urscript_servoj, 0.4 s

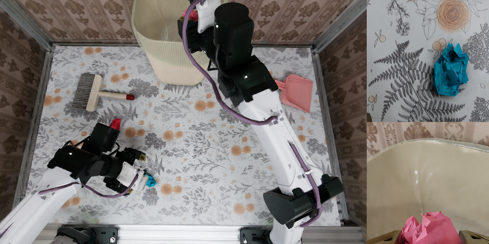R joints 24 127 130 -18 -3 -1, 593 -29 335, 85 44 -28, 46 -89 1, 35. L joints -20 87 56 -55 30 88, 216 137 90, -14 -48 -87, -94 33 -3, 79. Camera 214 -14 750, 25 0 -97, 1 -100 0
servoj([0.4210, 2.2137, 2.2696, -0.3166, -0.0479, -0.0225]) # right
rq_move(160) # right
servoj([-0.3528, 1.5196, 0.9826, -0.9685, 0.5171, 1.5306]) # left
rq_move(42) # left

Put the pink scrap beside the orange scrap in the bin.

servoj([0.4145, 2.2190, 2.3029, -0.2827, -0.0136, -0.0032]) # right
rq_move(255) # right
servoj([-0.3628, 1.4962, 0.9478, -0.9845, 0.5196, 1.5291]) # left
rq_move(40) # left
